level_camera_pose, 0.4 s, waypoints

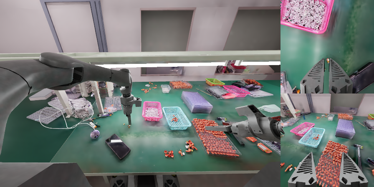R 444 438 409, -19 68 71, 97 0 26, 118. L -86 540 546, 2 100 1, 17 0 -99, 19. Base. Camera 570, -1 47 88, 100 1 0
R611610352481568571597500526118 L478635386502600501517500401019 B500500500

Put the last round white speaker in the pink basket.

L478638386501600500518500402021
